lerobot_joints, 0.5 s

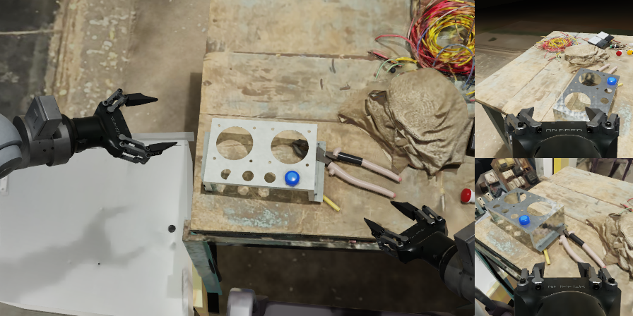R joints -86 31 43 90 25 -18 -54, 439 -423 108, 54 49 -69, 68 -73 2, 56. L joints 54 -59 1 -108 -19 41 20, 511 -28 167, 54 -67 -51, -80 -59 -8, 88. Camera 147 -228 945, 38 8 -92, 19 -98 0
{"right_j1.pos": -86.0, "right_j2.pos": 30.6, "right_j3.pos": 42.7, "right_j4.pos": 90.1, "right_j5.pos": 25.1, "right_j6.pos": -18.0, "right_j7.pos": -53.6, "right_grip.pos": 55, "left_j1.pos": 53.8, "left_j2.pos": -58.6, "left_j3.pos": 1.3, "left_j4.pos": -108.5, "left_j5.pos": -19.3, "left_j6.pos": 41.4, "left_j7.pos": 20.5, "left_grip.pos": 86}

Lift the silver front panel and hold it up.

{"right_j1.pos": -76.8, "right_j2.pos": 29.3, "right_j3.pos": 32.6, "right_j4.pos": 85.6, "right_j5.pos": 21.9, "right_j6.pos": -15.2, "right_j7.pos": -57.2, "right_grip.pos": 38, "left_j1.pos": 34.0, "left_j2.pos": -57.4, "left_j3.pos": 21.5, "left_j4.pos": -99.5, "left_j5.pos": -29.4, "left_j6.pos": 41.5, "left_j7.pos": 21.8, "left_grip.pos": 80}
